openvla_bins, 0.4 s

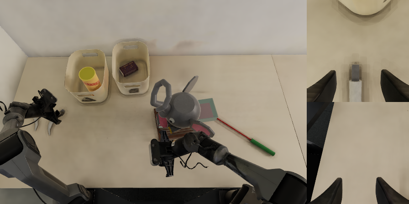R 7 212 757, -56 42 71, -13 -90 42, 37. L -449 35 925, 18 1 98, 74 66 -14, 51. Camera 915, -1 -42 -91

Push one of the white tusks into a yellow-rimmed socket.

128 128 128 128 128 128 100 126 128 129 127 130 128 140
